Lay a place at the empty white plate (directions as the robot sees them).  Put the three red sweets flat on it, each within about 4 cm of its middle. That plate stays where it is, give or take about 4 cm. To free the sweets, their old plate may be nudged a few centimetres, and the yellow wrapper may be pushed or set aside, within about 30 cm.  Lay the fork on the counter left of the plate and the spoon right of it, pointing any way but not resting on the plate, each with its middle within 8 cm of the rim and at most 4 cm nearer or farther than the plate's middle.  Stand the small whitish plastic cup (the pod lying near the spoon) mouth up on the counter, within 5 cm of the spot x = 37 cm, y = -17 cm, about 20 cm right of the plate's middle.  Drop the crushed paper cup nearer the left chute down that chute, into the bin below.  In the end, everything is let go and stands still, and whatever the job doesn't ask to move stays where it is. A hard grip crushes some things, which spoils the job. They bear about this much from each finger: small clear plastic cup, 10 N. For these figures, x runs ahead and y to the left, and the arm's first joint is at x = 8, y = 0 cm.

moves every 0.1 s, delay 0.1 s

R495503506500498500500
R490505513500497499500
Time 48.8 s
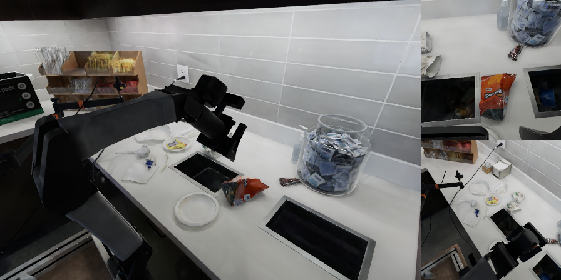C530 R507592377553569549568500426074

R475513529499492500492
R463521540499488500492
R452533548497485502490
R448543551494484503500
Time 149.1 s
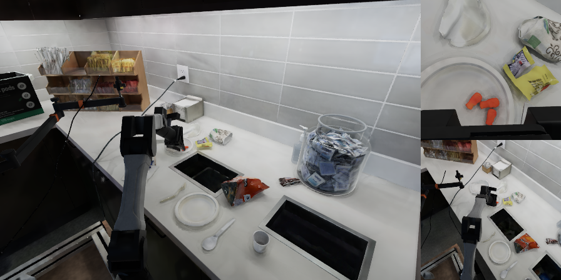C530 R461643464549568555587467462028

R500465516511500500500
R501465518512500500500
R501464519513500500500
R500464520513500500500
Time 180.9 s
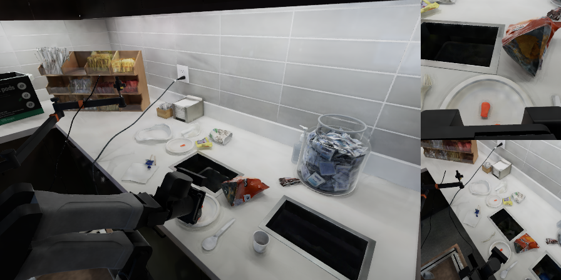C530 R485644366546556569584500445025

R502497502
R502498501
hold
hold
hold
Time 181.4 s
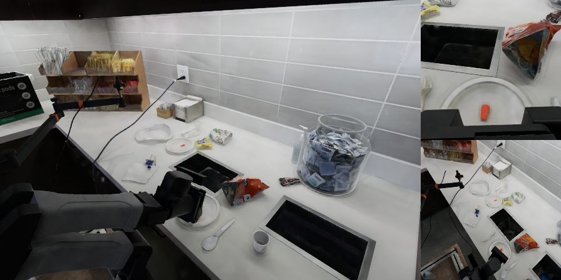C530 R486643366546555570584500445025

hold
hold
hold
R502493503501500499500
R505485506502501497500
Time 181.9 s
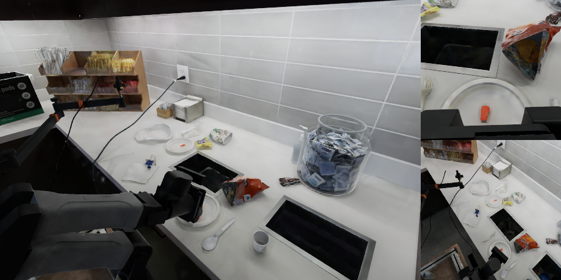C530 R486642366546554570584500445025

R509472512505501495500
R511464516507502493500
R509464522507503494500
R507467527506505494500
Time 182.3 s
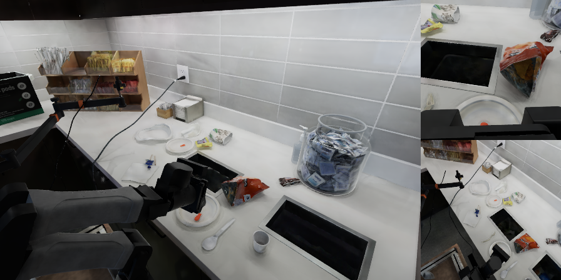C530 R489634371550547573583498445025

R498480540503505498500
R491491550500505500500
R485504556497505503500
R485505557497506503500
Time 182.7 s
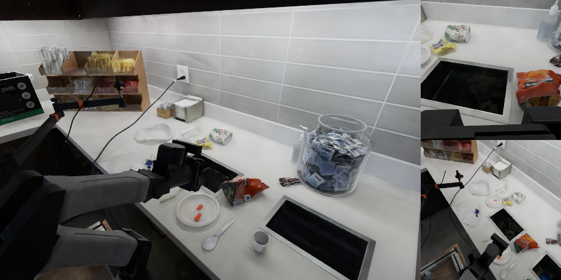C530 R487626386549543576585496448025

R486501559498507502500
R487496564499507501500
R484498568498506501505
R482503568497505502505
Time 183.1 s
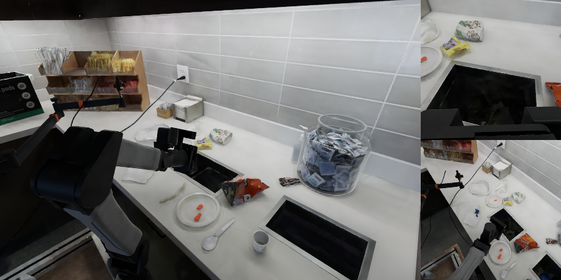C530 R479626411548548574585495448026

R480507566495505502500
R479511562493504503500
R479516555490504503500
R479520550488504503500
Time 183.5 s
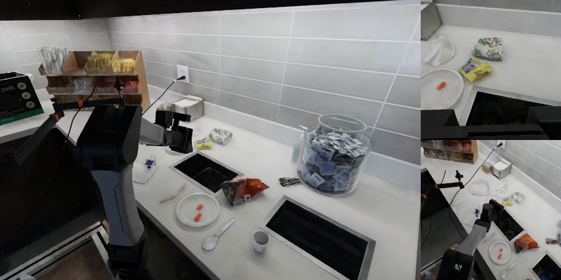C530 R473623435548546575585497448029

R480524543487503502500
R481527538486503502500
R482529532485502502500
R483529530485502502500
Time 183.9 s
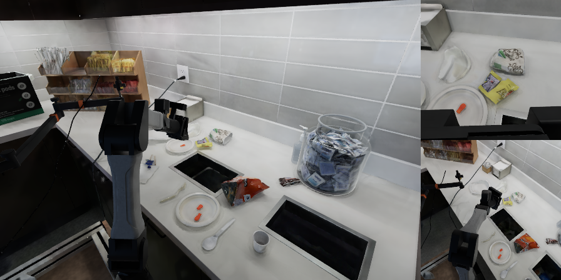C530 R467621457547547574585498447029

R484532526485502501500
R485536523485502501500
R488544511484501501500
R490550502484501500500
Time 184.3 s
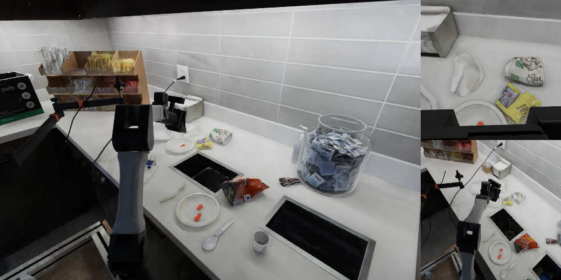C530 R463620472547549574585498447029

R494554491483501500500
R496553488484502500500
R496544487486501500500
R496535487489501500500
